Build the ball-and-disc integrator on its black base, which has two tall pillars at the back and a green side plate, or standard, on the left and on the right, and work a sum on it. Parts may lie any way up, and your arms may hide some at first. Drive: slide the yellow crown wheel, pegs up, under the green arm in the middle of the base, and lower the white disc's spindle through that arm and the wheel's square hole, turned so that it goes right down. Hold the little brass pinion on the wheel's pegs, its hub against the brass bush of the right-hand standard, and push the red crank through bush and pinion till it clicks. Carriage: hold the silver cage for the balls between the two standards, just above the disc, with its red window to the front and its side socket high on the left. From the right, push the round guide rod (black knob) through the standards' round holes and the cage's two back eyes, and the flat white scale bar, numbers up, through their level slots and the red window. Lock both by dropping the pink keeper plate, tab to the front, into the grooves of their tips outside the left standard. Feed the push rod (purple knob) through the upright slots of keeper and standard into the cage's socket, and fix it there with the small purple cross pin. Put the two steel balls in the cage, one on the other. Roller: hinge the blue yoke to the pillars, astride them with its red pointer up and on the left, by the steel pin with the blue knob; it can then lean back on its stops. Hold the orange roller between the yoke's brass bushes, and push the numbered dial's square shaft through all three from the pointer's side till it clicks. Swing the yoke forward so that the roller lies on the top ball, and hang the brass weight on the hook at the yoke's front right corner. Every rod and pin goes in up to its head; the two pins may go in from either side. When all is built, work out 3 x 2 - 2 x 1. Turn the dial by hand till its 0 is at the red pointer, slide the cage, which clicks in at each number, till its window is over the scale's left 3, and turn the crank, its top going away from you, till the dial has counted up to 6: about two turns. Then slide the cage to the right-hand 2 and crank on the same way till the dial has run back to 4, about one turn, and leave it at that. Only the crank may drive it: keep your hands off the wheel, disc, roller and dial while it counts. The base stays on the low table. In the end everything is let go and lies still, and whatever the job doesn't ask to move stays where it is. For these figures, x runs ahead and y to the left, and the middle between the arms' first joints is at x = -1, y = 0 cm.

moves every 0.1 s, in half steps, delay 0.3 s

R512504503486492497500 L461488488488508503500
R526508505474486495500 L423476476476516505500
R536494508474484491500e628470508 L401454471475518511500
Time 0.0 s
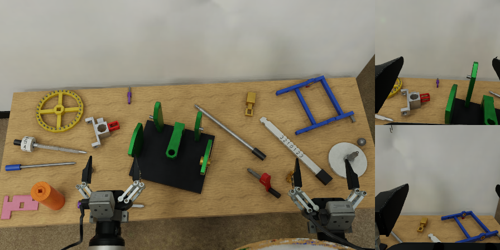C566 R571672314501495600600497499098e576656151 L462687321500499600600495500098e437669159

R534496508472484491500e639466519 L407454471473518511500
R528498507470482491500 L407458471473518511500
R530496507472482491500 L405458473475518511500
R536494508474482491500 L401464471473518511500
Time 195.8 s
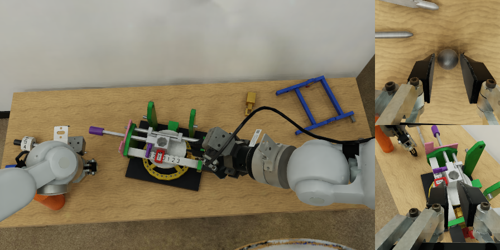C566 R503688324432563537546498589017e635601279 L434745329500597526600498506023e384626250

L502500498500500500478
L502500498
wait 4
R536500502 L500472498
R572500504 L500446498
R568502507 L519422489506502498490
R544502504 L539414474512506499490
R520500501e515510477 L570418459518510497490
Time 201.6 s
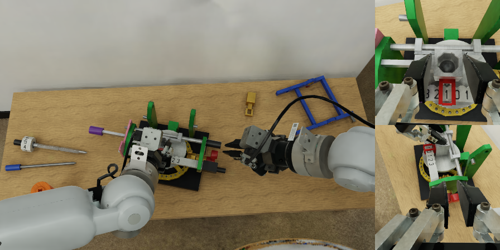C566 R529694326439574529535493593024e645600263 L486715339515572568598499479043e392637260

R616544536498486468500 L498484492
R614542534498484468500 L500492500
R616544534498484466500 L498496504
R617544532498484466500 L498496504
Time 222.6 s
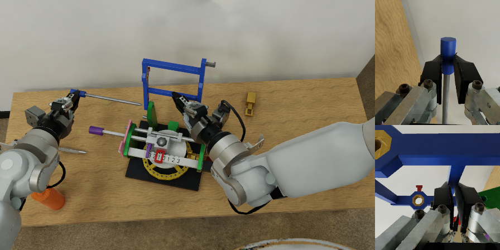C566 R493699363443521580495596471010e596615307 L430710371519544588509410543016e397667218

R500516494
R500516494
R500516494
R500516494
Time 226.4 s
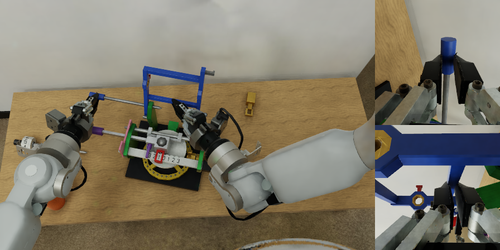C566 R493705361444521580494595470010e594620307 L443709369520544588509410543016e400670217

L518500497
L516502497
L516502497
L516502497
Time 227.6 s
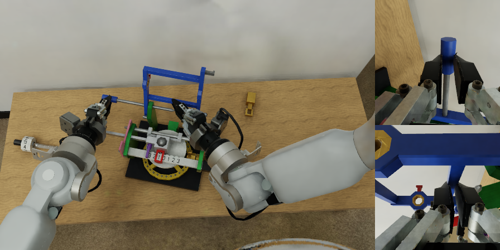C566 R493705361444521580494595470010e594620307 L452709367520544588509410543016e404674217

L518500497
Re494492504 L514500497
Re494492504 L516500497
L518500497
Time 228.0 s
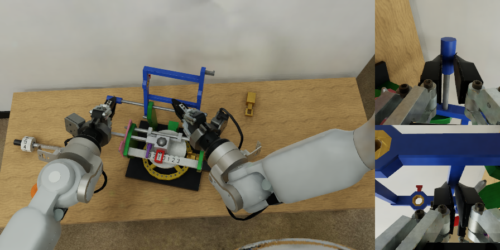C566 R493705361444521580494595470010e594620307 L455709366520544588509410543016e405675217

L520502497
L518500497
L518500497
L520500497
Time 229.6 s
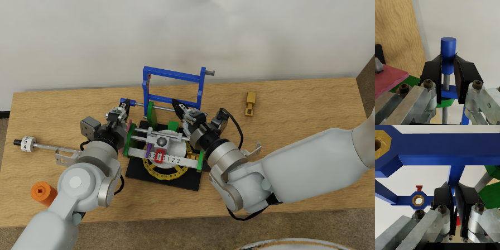C566 R493705361444521580494595470010e593619307 L464710364518544588509410543016e408678218

L522500495
L520500495
L518500497
L512500497
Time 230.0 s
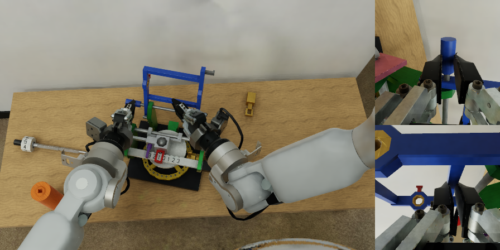C566 R493705361444521580494595470010e593619307 L467710364519544588509410543016e410679219

L508500498
L506500498
L506500498
L506500498
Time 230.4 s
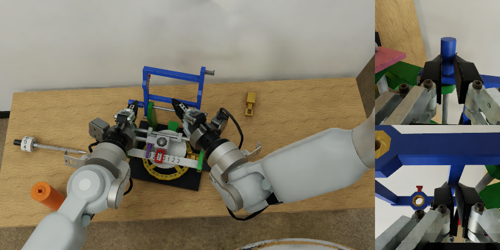C566 R493705361444521580494595470010e593619307 L469710363519544588509410543016e411680219

L506500498
L506500498
L504500498
L508500498
R498502498 L510502496
L510502498
L504502498
L504502498
L504502498
L504502498
L504502498
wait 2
R500504502486500501491 L502502498500500500522
R500506504474500505491 L500502500500500500522
R502502502482498503491 L495492484500500500517
R500500500 L481484471500498500505
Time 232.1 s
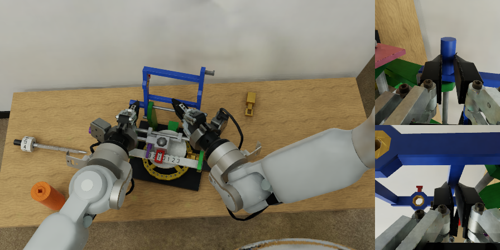C566 R493705361444523579493594468010e594618307 L470710363519544588509410543018e411680218

L477482469
L481490485
L483494487
L481494485
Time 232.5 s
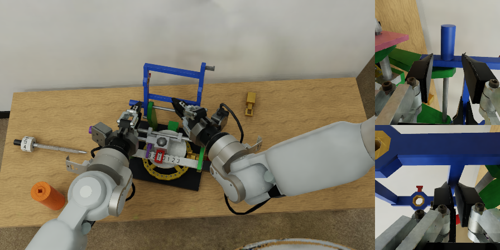C566 R493705362443528577492591460010e595615307 L471707358521544587509410543036e410679216

L481492487
L483492489
L482494491
L482498493
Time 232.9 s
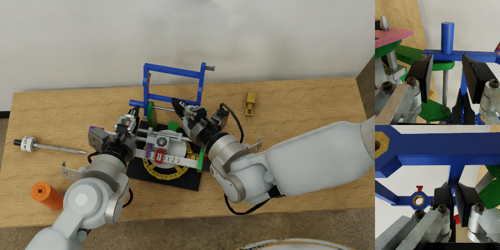C566 R493705362443528577492591460010e595615307 L470706355521544587509410543036e408677213

L482496493
L482496493
L484496495
L484500499
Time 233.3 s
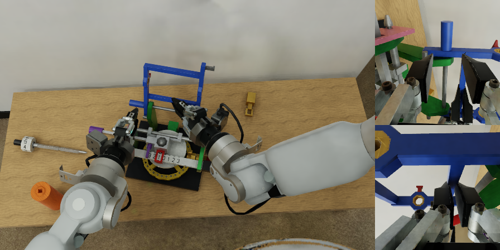C566 R493705362443528577492591460010e595615307 L470705353521544587509410543036e407676211

L484502503
L484502503
L484502503
L490502502
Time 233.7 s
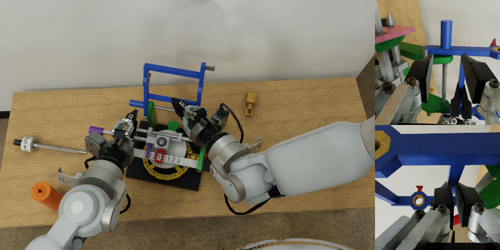C566 R493705362443528577492591460010e595615307 L470704352521544587508410543036e406676210

L494502502
L496502502
L496502502
hold
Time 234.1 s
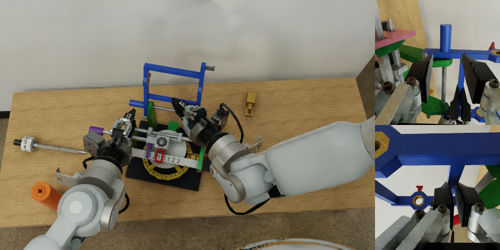C566 R493705362443528577492591460010e595615307 L469704352520544588508410543036e406675210

hold
hold
hold
R502502498500500500521 L498496450494504504500
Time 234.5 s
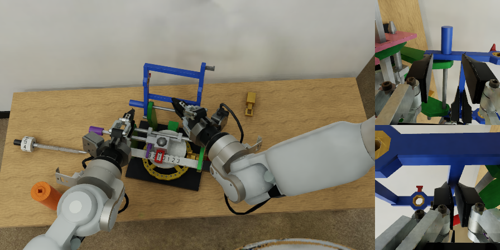C566 R493705362443528577492591460010e595615307 L468704352520544588509410543036e405674209

R500502500500500500521 L497494400488508509500
R513494481500500500517 L500492376483512511532
R528486465500500500505 L500492376481514511532
R534486460 L488498379477514515522e450410450
R530486463 L482506381475516519506e452402460
R519488473 L467512388471516523500
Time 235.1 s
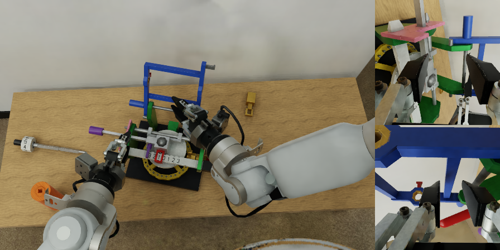C566 R494705359443529577492591460029e597615306 L466705333521554582517416551054e396663200

R515490483 L453520392467516526500
R508492492 L434522413466516530500
R508496498 L422526426464516532500
R504496502 L408524455466512532500e478438537
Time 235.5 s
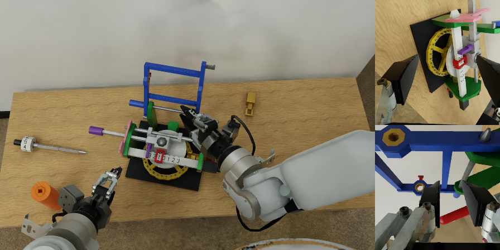C566 R499703352443529576492591459029e602613304 L458708307518575564537435566068e385640195

R504496502 L403524475468508532500e481452553
R504496502 L404518501473504529500
R504496504 L411516512475502527500
R504498504 L415514524477500525500
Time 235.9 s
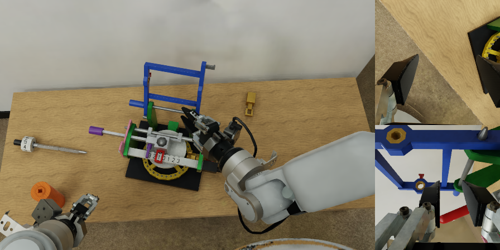C566 R499702352443529576492591459029e602613304 L440714295503591541555464576068e379625201

L432514533481500517500
L444512545485498513500
L450514550487498513500
L470512541492498508500e508526548
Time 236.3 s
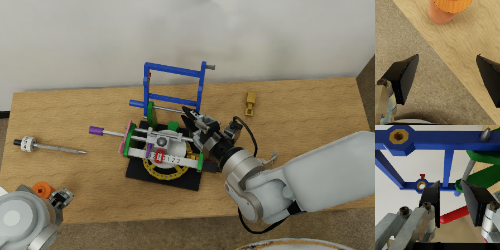C566 R500702352443529577492591460029e602612304 L423717298487596524561489579068e379631210

L481508525494498504500e496490538
L488502509
L498502502
L502502498
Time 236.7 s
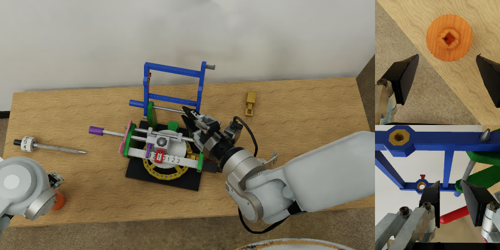C566 R500702352443529577492591460029e602612304 L416719305481597517560498580068e382641217

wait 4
L498522504500502500500
L494540508
L492542502498502498500e498492506
L494536500e494484508
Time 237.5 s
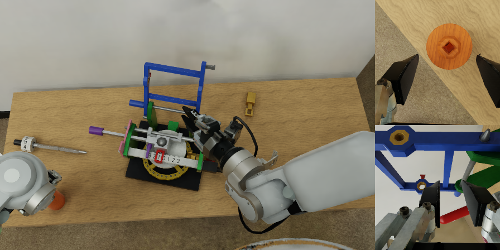C566 R500702352443529577492591460029e602612304 L414720306480596517561499579068e381640219

L488524503
L492520504
L496512502
L500512500
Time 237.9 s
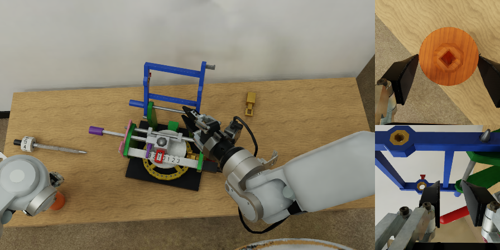C566 R500702352443529577492591460029e602612304 L413728307481597516562499579068e381640220

L500514502e496488508
L500518500e496484510
L492512502
L494512502
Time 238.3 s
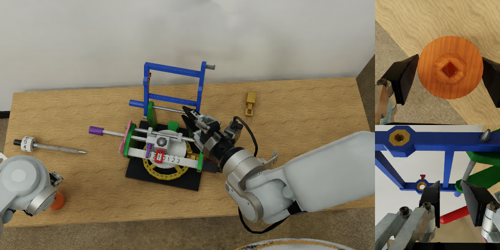C566 R500702352443529577492591460029e602612304 L413730307481597516562499579068e381640220

L496506502500500500460
L500502500500500500460
L502502500500500500460
L502500500500500500460
